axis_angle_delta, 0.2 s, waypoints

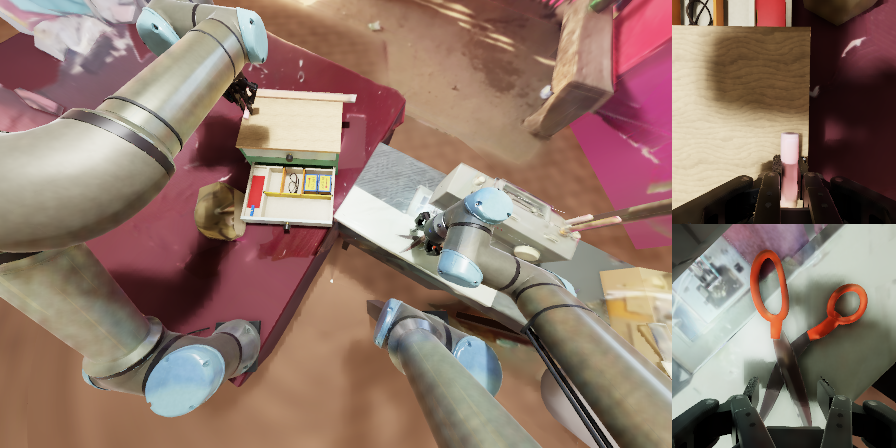R 318 -311 37, 1 0 -100, -98 -21 -1, 59. L 766 282 167, 0 0 -100, 8 100 0, 17. Camera 180 -2 680, 30 -3 -95, -3 -100 2

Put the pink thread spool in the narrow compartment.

right position: 0.0 0.0 0.0; rotation: -0.01 0.14 0.99 0.5; gripper: 6.0
left position: -1.5 -0.5 2.2; rotation: 0.59 -0.25 0.77 0.6; gripper: 0.0
